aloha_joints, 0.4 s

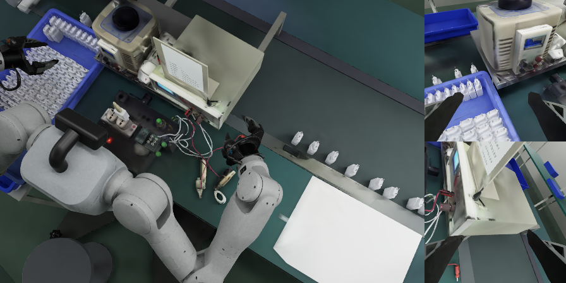R joints -124 -40 150 -127 20 7 76, 337 -288 337, 62 59 -52, 75 -26 60, 82. L joints 133 -64 -166 -130 -17 49 -80, 257 399 283, 74 -31 -60, -39 -92 -1, 82. Camera 16 -393 1364, 23 13 -96, 51 -86 0
[2.321, -1.112, -2.890, -2.261, -0.292, 0.855, -1.390, 1.00, -2.163, -0.703, 2.617, -2.217, 0.346, 0.119, 1.319, 1.00]

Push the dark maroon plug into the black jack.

[2.321, -1.112, -2.890, -2.261, -0.292, 0.855, -1.390, 1.00, -2.126, -0.262, 2.444, -2.267, 0.252, -0.106, 1.315, 1.00]
